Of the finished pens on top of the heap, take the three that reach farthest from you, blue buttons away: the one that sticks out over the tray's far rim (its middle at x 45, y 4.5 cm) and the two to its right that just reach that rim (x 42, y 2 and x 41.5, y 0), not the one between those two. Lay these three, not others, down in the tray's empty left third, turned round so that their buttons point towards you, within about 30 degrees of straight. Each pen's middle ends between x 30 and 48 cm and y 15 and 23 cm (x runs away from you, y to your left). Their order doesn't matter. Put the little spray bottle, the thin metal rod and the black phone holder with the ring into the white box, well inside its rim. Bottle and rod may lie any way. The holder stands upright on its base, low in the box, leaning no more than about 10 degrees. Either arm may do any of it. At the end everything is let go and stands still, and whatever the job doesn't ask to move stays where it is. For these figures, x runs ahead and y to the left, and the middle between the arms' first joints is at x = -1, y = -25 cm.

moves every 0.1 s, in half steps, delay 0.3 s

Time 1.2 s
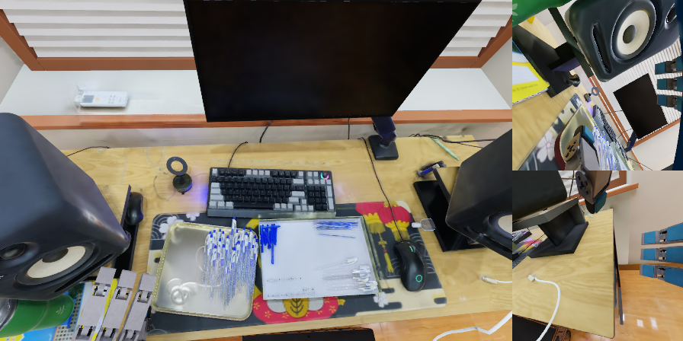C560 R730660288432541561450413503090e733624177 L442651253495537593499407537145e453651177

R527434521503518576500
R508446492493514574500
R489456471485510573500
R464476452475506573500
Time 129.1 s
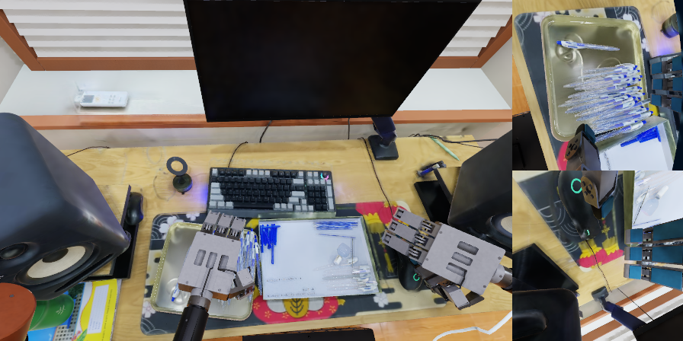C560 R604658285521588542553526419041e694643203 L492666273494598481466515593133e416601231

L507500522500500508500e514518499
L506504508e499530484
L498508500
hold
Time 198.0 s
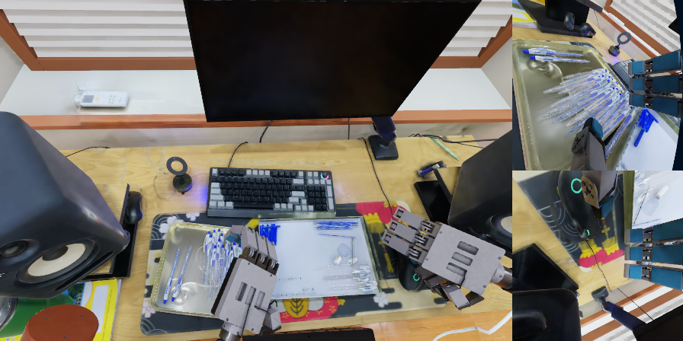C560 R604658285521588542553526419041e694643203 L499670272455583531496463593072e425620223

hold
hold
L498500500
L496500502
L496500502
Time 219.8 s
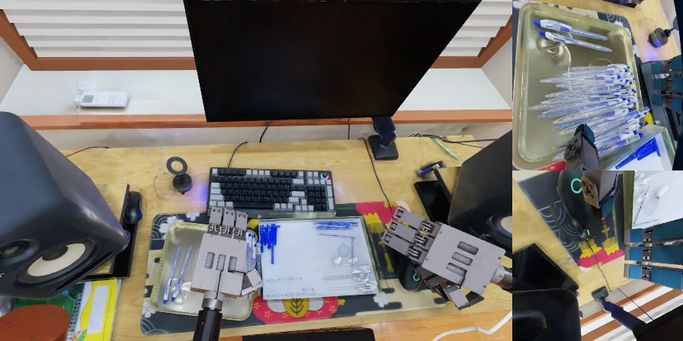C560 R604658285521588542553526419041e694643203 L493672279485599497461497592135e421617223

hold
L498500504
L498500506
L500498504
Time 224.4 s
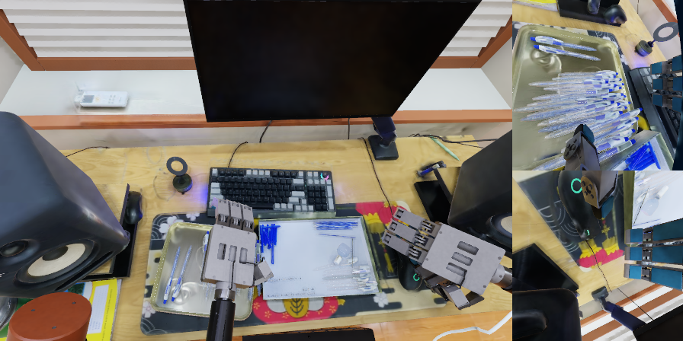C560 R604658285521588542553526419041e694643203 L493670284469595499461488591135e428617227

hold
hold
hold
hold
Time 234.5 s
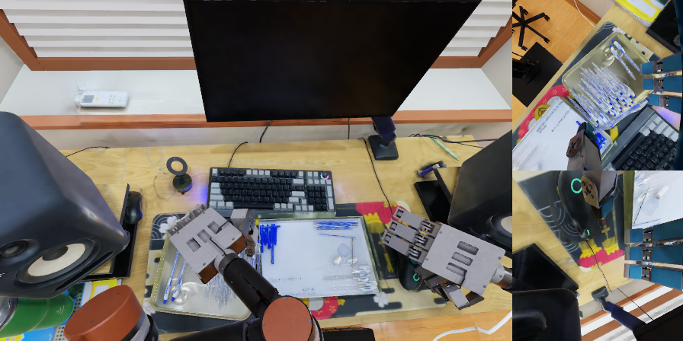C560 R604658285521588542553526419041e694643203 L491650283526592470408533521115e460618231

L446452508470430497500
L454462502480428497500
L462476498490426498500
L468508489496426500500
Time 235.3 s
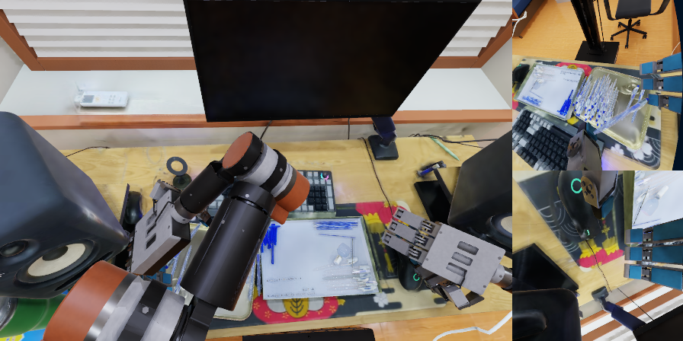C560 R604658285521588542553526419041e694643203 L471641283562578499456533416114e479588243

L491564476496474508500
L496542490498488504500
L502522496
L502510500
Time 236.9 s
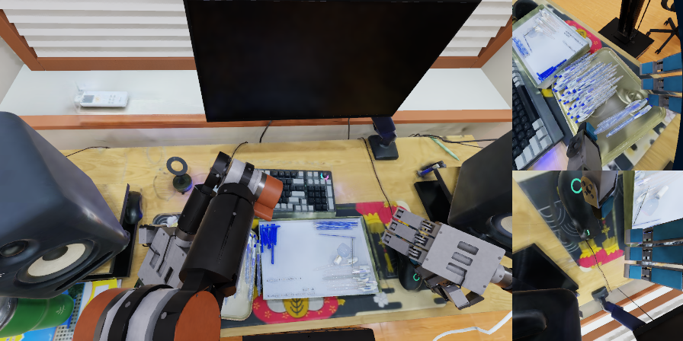C560 R604658285521588542553526419041e694643203 L466659275547585525496530405115e481584245

Le490510496
Le488510495
Le488510495
Le488510495
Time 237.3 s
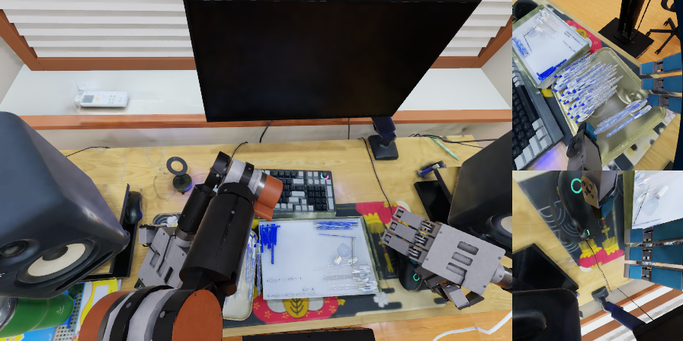C560 R604658285521588542553526419041e694643203 L466659275547585525497530405115e482584245

L498500500
L496500502
L494502502502498500500e502518494
L494500502e504524492
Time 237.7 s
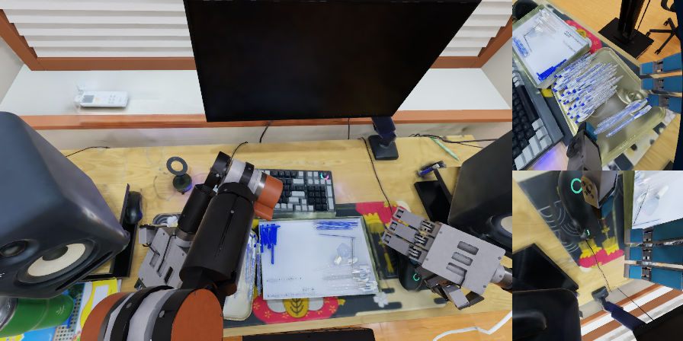C560 R604658285521588542553526419041e694643203 L466659275547585525496530405115e482584245

L496502500
L494500502
hold
L498502502500500498500
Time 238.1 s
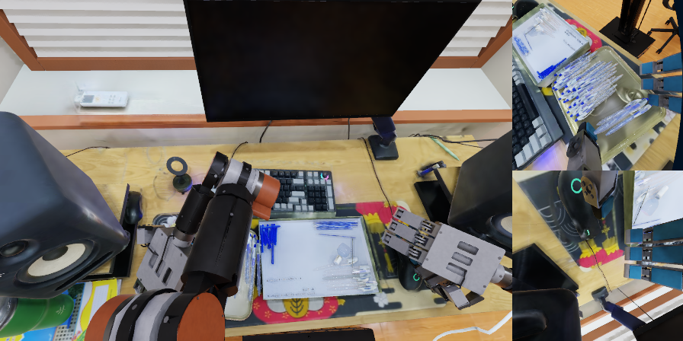C560 R604658285521588542553526419041e694643203 L465659276547584526497531405115e482586244

L496502502
L496502500e500514496
L496504500e500514496
L496504500
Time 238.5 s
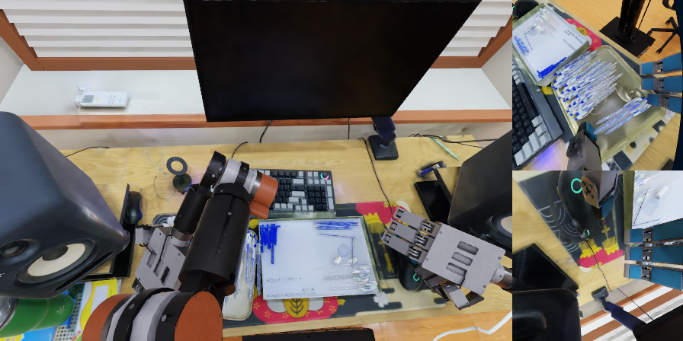C560 R604658285521588542553526419041e694643203 L464659276547584526497531405115e481586245

L498502502
L500504500e498510498
L500504500e500516496
L500506500e496514496
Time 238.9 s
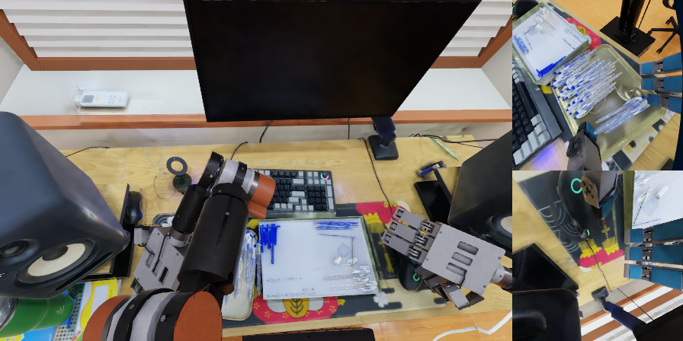C560 R604658285521588542553526419041e694643203 L464660276547584526498531405115e481587245

L500500500
L500500500
L500500500
L500498500
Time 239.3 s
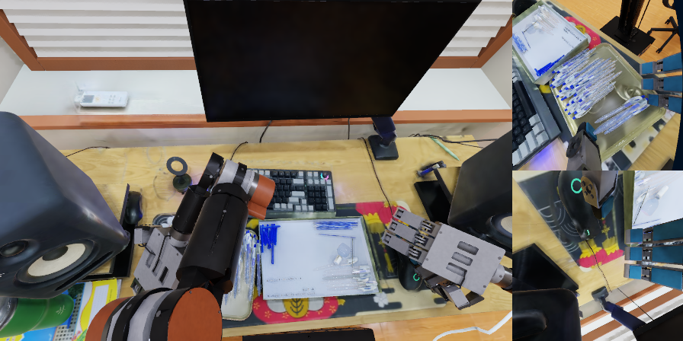C560 R604658285521588542553526419041e694643203 L463661276547584526497531405115e481586245

L498496500
L498494500
hold
hold
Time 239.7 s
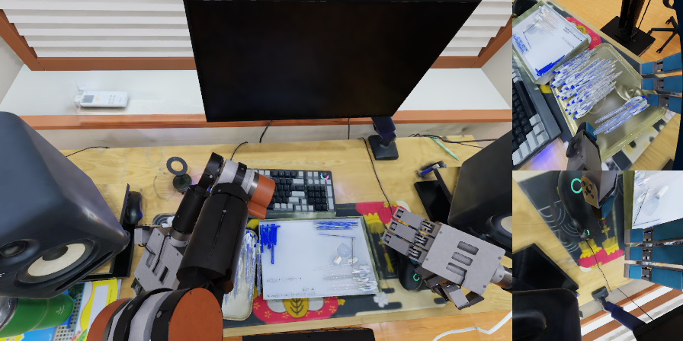C560 R604658285521588542553526419041e694643203 L463661276547584526498531405115e481586245

hold
hold
L500500500500500500506
L500500500500500500506
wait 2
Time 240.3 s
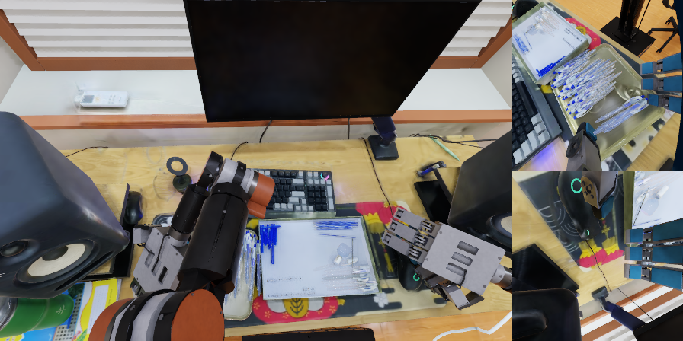C560 R604658285521588542553526419041e694643203 L463660276547584526498531405116e482586245

hold
hold
L500500500500500500505
L500500500500500500505
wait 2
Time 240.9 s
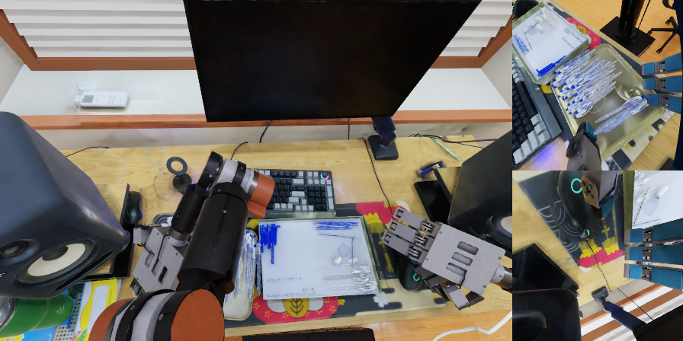C560 R604658285521588542553526419041e694643203 L463660276547584526498531405119e482586245

hold
hold
L500500500500500500508
L500500500500500500508
hold
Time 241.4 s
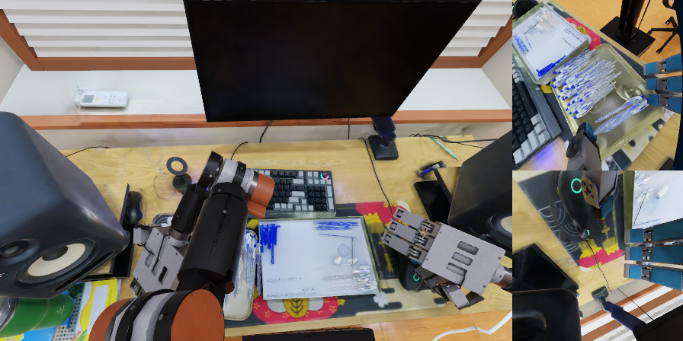C560 R604658285521588542553526419041e694643203 L463660276547584526498531405121e482586245

hold
hold
hold
hold
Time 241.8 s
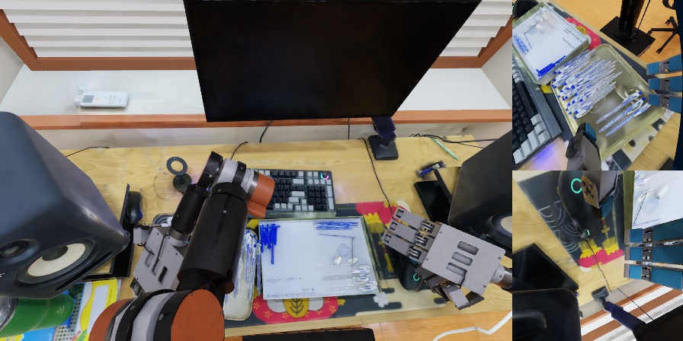C560 R604658285521588542553526419041e694643203 L463660276547584526498531405126e482586245

hold
L504486500
L506474500
L511458517506508502500
L519442533512516505500
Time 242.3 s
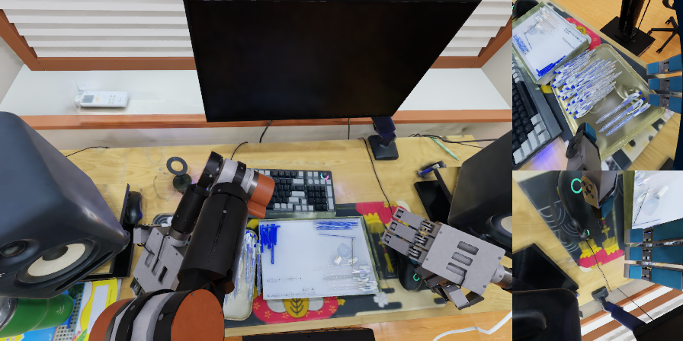C560 R604658285521588542553526419041e694643203 L463659276548584526498531405126e482586245

L521452569526532507500
L522466599538546508500
L519470603540548510493
L517470605542550512493
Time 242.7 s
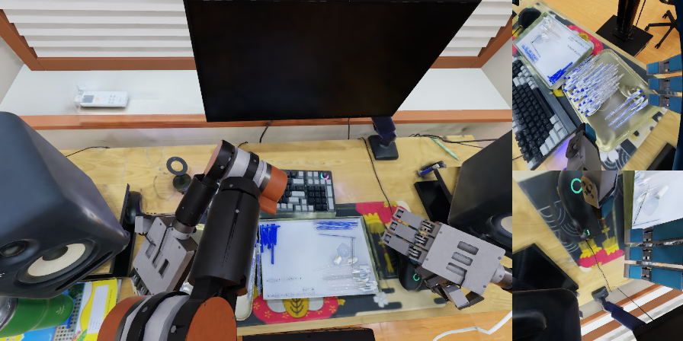C560 R604658285521588542553526419041e694643203 L466651279548584527491535407126e486584243

L499478604526548505487
L481486603512548503488
L481490567503554514495
L489496534499560528500
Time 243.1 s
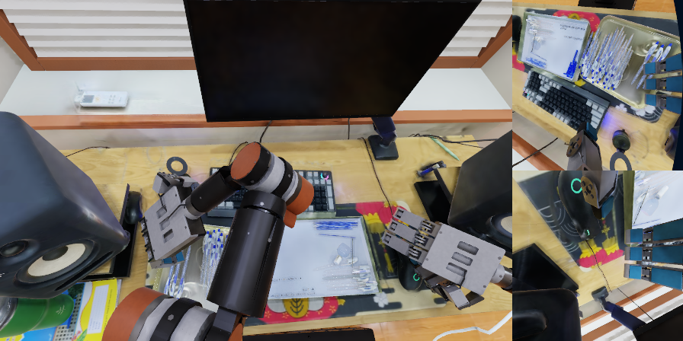C560 R604658285521588542553526419041e694643203 L470644302554578532457558431117e489592239

L495504520499562532493e461584480
L497506514498562534500e447586480
L493506514500562536500
L497508512498562536500
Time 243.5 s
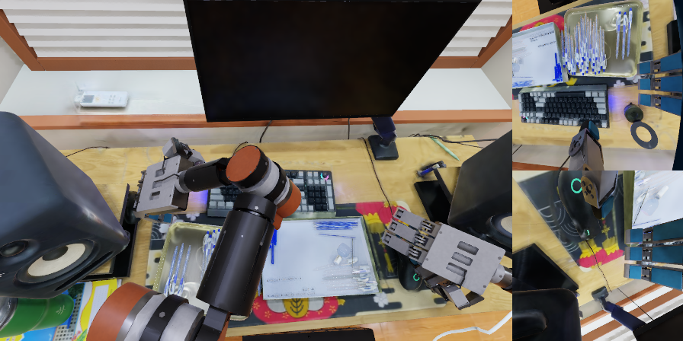C560 R604658285521588542553526419041e694643203 L468642318553584507423551463098e483597239

L497510512498558540493
L497510512500556544493
L497514512502552550500e431536483
L499516512504548550500e431526485
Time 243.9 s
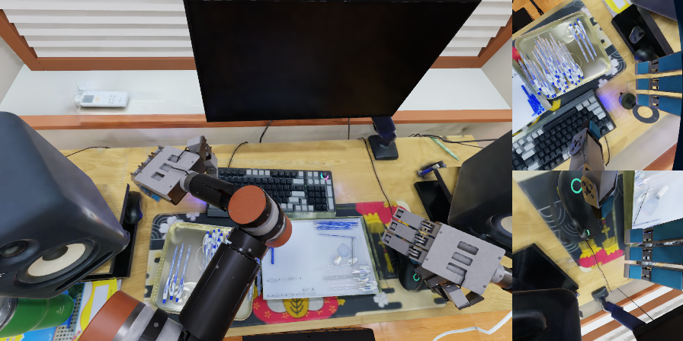C560 R604658285521588542553526419041e694643203 L467643321525596486404526506092e471613234

L499512514504548552496
L499514512504548554500
L497518512500548552500
L495520514496548550500
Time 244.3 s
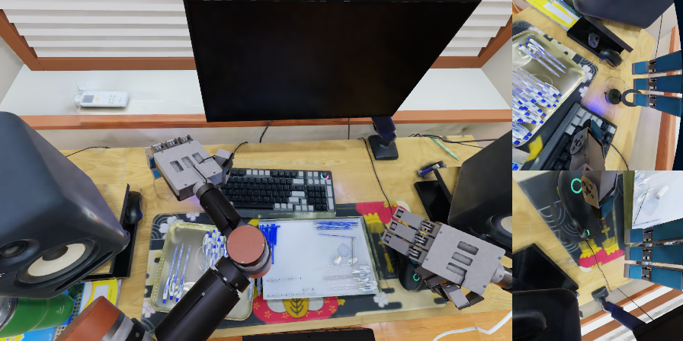C560 R604658285521588542553526419041e694643203 L468645325481597486411489545086e457621230

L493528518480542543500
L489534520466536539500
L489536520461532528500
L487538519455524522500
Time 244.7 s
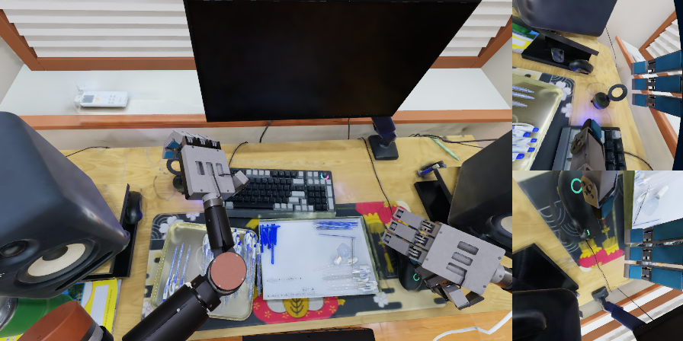C560 R604658285521588542553526419041e694643203 L467650328442582497444462574082e443622228

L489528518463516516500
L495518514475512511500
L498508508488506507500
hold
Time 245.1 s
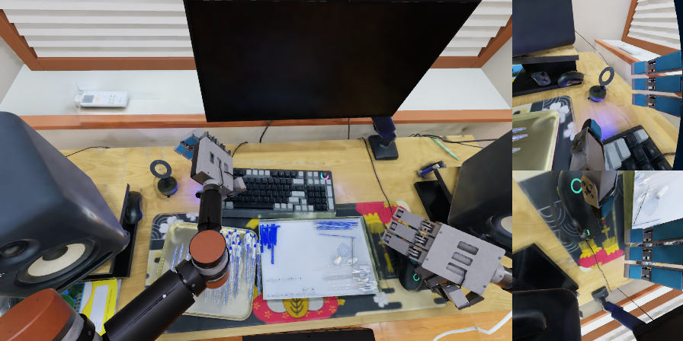C560 R604658285521588542553526419041e694643203 L464658332425565489469480593082e439615232

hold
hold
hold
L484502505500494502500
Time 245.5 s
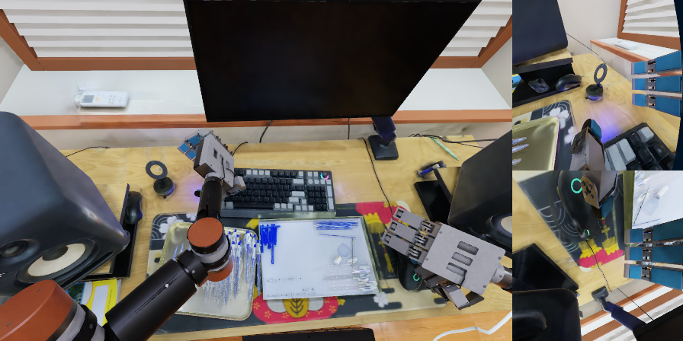C560 R604658285521588542553526419041e694643203 L464660333421560487473486595082e441611235

L466504510498488504500
L443506520498480508500
L429508525498474510500e552496510
L431520513496480508500e534506502
L440532497496488504500
L448532490498494502500
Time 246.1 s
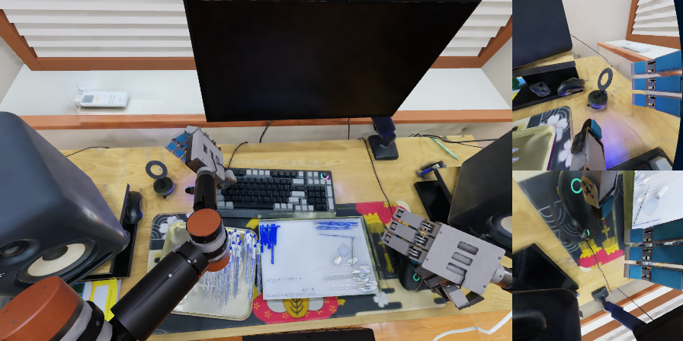C560 R604658285521588542553526419041e694643203 L456661335421557479465486593082e444611236

L461530486
L469526487
L470522489
L478514491e491518486
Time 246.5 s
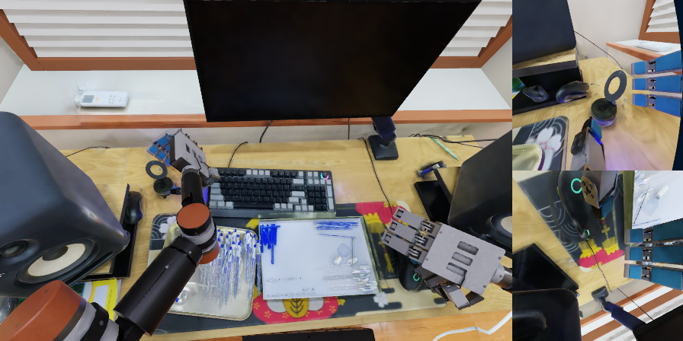C560 R604658285521588542553526419041e694643203 L442667336422554469456486589083e446612236

L484510493e497518488
L494510496500498498482
L498504500500500500482
L500504500500500500490
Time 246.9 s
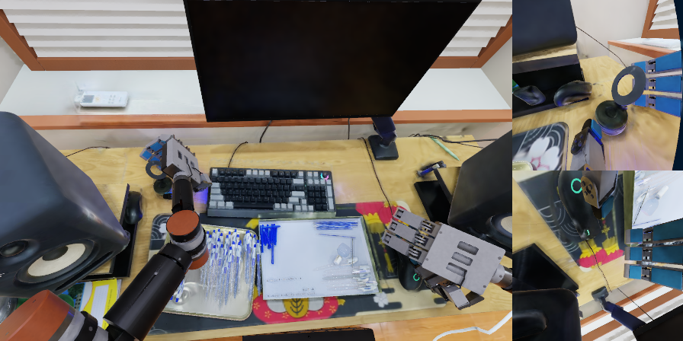C560 R604658285521588542553526419041e694643203 L437670334421553470456486589083e442615233

L500506500500500500488
L500504500500500500486
L500504498500500500486
hold
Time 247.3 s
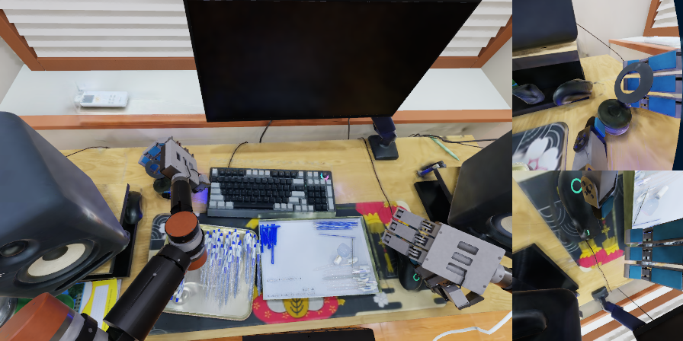C560 R604658285521588542553526419041e694643203 L436672334422554469456486589052e442616233

L500502500
hold
hold
hold
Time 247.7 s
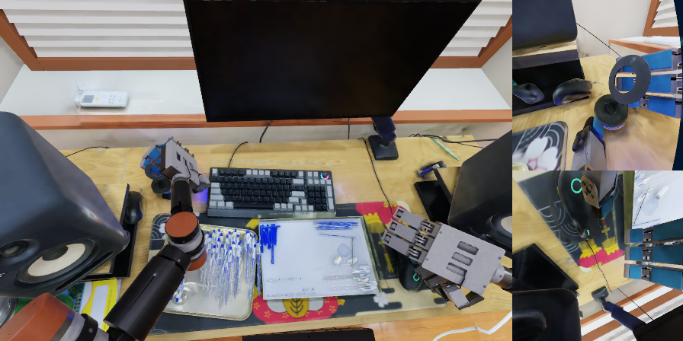C560 R604658285521588542553526419041e694643203 L436672334422554469456486589038e442616232

hold
L502486500
L502474500
L508454498
L514438495
L553450478500510498500
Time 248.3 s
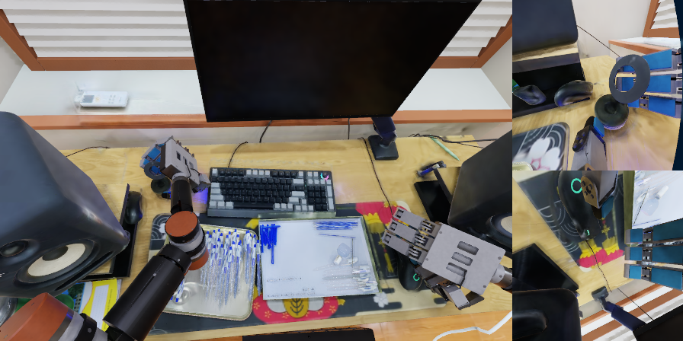C560 R604658285521588542553526419041e694643203 L436670334421554469456486589037e441616233

L586466460500518496500e493526480
L598476450498522496500e503532476
L600486450498520494500
L604486449498520494500
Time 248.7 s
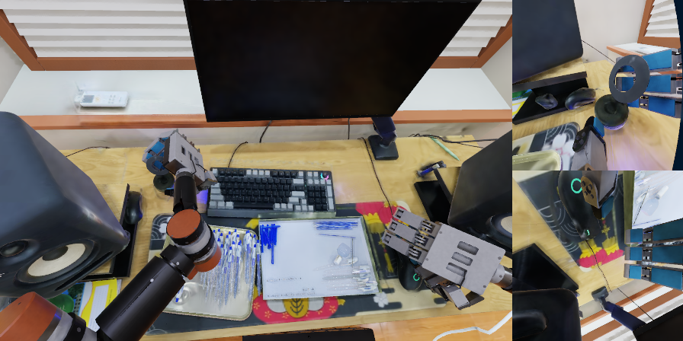C560 R604658285521588542553526419041e694643203 L445659330420554473460486591037e438615232

L602486448498522496500
L602490448498522496500
L604492449498522496500e539526484
L602494448498522496500e545528480
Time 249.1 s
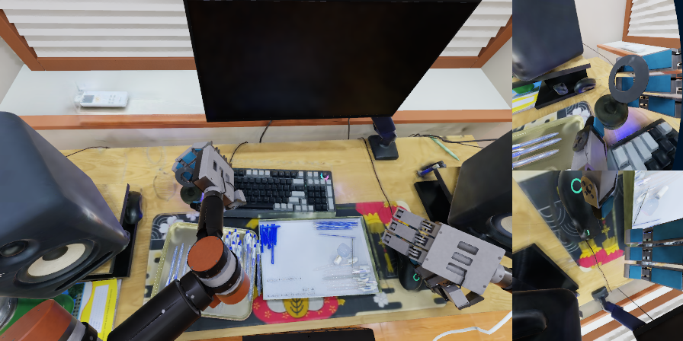C560 R604658285521588542553526419041e694643203 L466654319419556485475489596037e441620229

L604498447498520494500
L604500449498520496500
L604502447498522496500
L604504447498522496500
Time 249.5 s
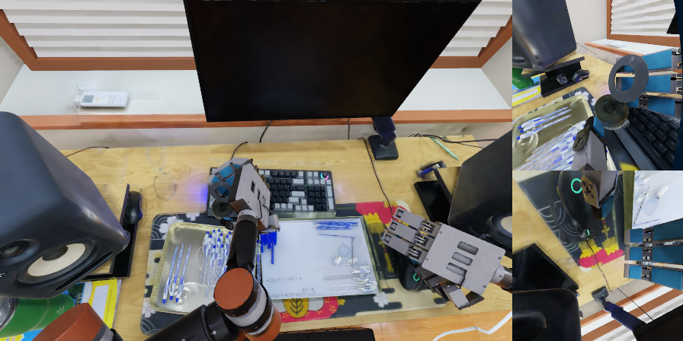C560 R604658285521588542553526419041e694643203 L489653308419559498491490599037e448625226

L604506447498522496500e553518476
L602508448498520496500e553516474
L604512447498520494500
L598518450498520496500
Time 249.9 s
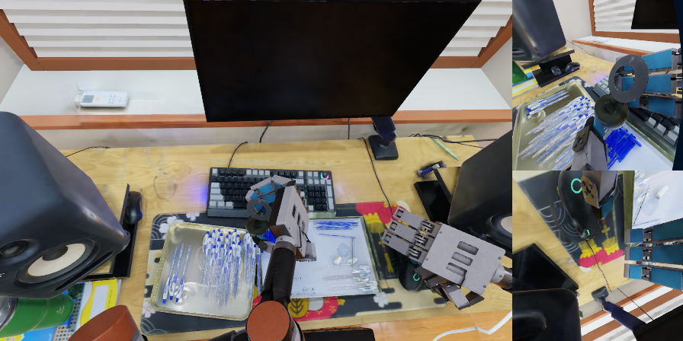C560 R604658285521588542553526419041e694643203 L512653296421561511507492599037e458627223

L592526452498520498500
L553544472498512498500
L521560489
L504550496
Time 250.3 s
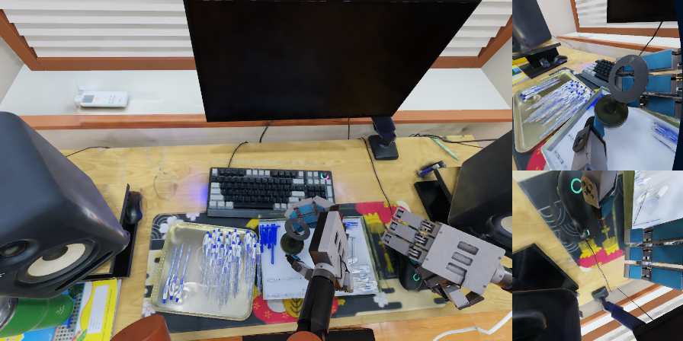C560 R604658285521588542553526419041e694643203 L533656285426563522522492597037e467630218

L500534498
L500518498
L498504498
hold
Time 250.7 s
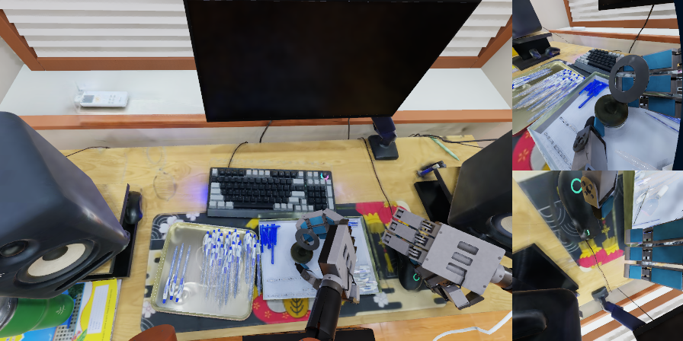C560 R604658285521588542553526419041e694643203 L539666283427564524525493597037e469632214

hold
hold
L500502500
L500504498
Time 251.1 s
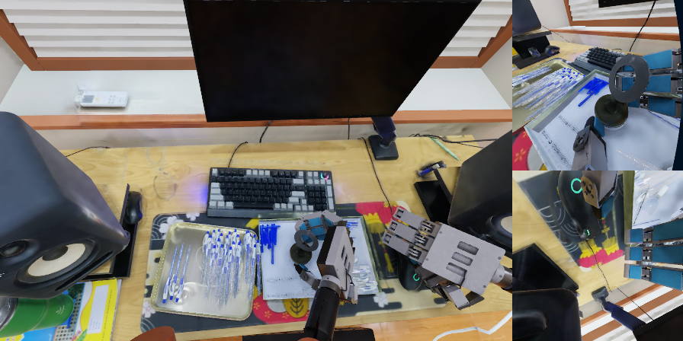C560 R604658285521588542553526419041e694643203 L538668283427564524525493597037e469633214

L500504498
L500504498
L500504498
L500506498
L500506498
L500504498
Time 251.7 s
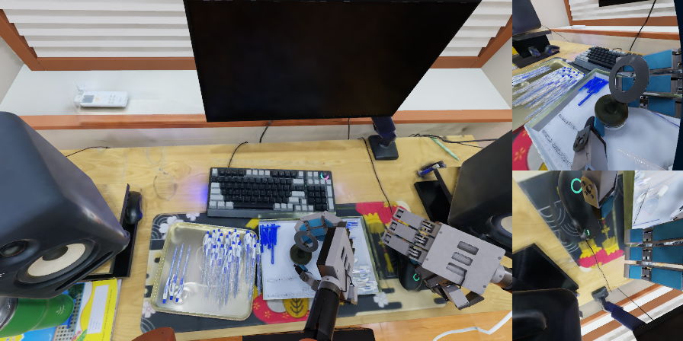C560 R604658285521588542553526419041e694643203 L538668282427564524525493597037e469633213

L500504498
L500504498
L500504498
L500506500
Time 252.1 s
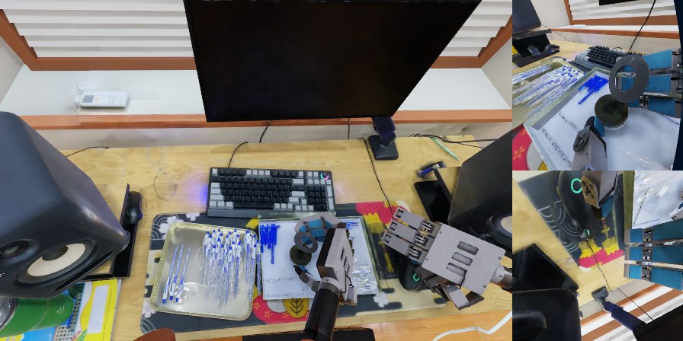C560 R604658285521588542553526419041e694643203 L538669282427564524525493597037e469634213

L500506500
L500504498
hold
L500504500
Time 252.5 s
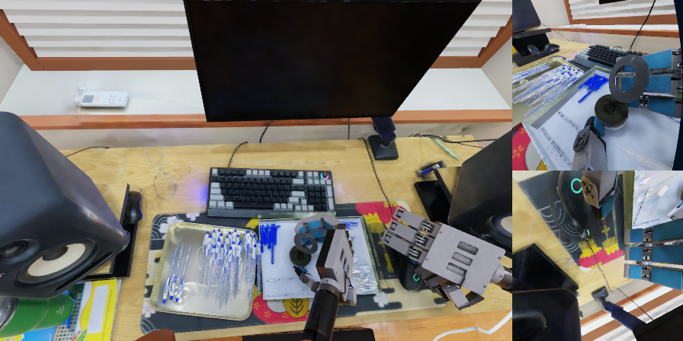C560 R604658285521588542553526419041e694643203 L539670282427564524525493597037e469634212

L500506500
L500506500
L500500500
L500500500
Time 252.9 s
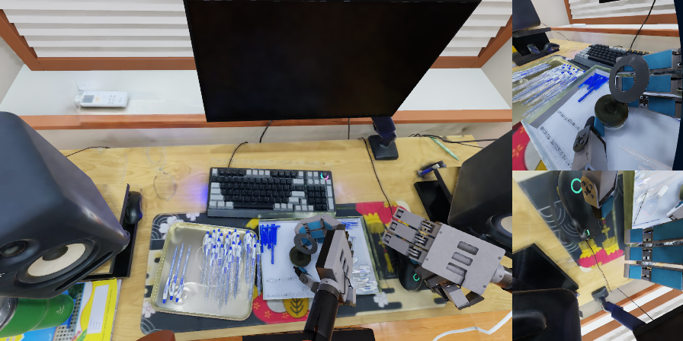C560 R604658285521588542553526419041e694643203 L539671282427564524525493597037e469634212

hold
L500498500
hold
hold
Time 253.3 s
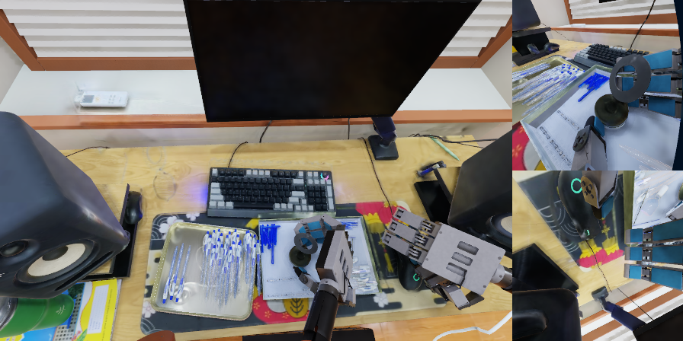C560 R604658285521588542553526419041e694643203 L539671282427564524525493596037e469634212

hold
L500500500500500500516
L500500500500500500516
L500498500500500500518
L500496500500500500514
L500492500500500500518
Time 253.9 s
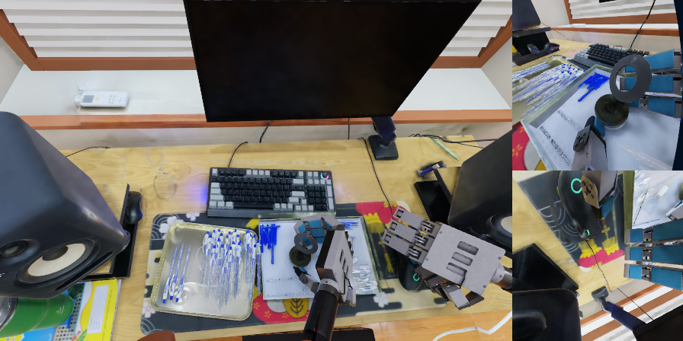C560 R604658285521588542553526419041e694643203 L539671281427564524525493597047e469634212

L500490500500500500514
L502486496500500500511
L504482494500500500506
L508470490500500500512
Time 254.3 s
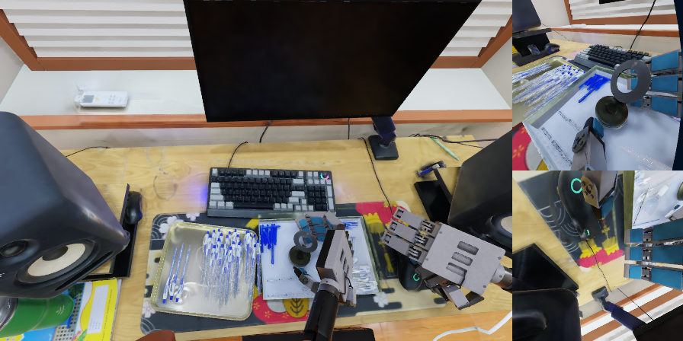C560 R604658285521588542553526419041e694643203 L538670282427564524525493597069e469634212

L509458488500498500511
L504446492500494498511
L500438496500490498507
L500450500500490500506
